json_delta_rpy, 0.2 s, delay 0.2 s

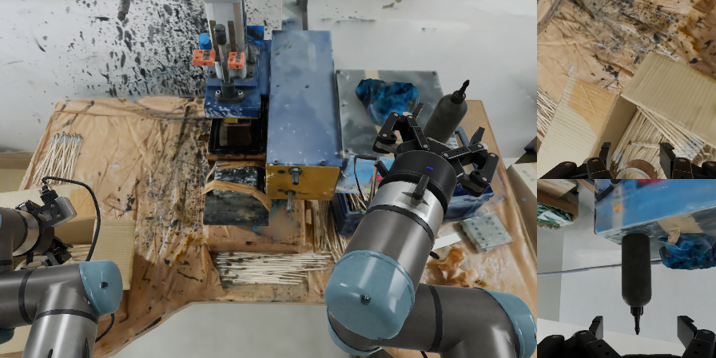R 424 -237 569, 86 -49 -17, 50 87 0, 79. L 362 454 245, 33 15 -93, -75 -56 -36, 54. Camera 81 -5 975, 51 3 -86, 4 -100 -1

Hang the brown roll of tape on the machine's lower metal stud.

{"left": {"position": {"x": -3.3, "y": 16.3, "z": -15.1}, "rotation": {"roll": -3.9, "pitch": -1.3, "yaw": 12.3}}}
